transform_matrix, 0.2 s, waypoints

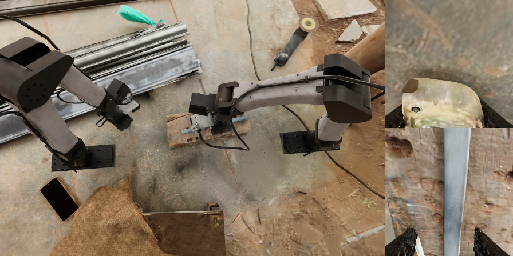R 92 -69 120, -1 -4 -100, 99 14 -2, 50. L 157 313 18, -2 0 -100, -71 -70 1, 51. Camera -88 65 828, 24 -6 -97, -8 -100 4
right matrix: -0.144 0.990 -0.014 0.092 0.989 0.143 -0.044 -0.069 -0.041 -0.021 -0.999 0.120; gripper: 0.050
left matrix: 0.703 -0.711 -0.016 0.157 -0.711 -0.703 -0.003 0.313 -0.009 0.013 -1.000 0.018; gripper: 0.051

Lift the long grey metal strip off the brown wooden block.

right matrix: -0.144 0.990 -0.005 0.093 0.990 0.144 -0.009 -0.064 -0.008 -0.006 -1.000 0.124
left matrix: 0.703 -0.711 -0.016 0.157 -0.711 -0.703 -0.003 0.313 -0.009 0.014 -1.000 0.018; gripper: 0.011
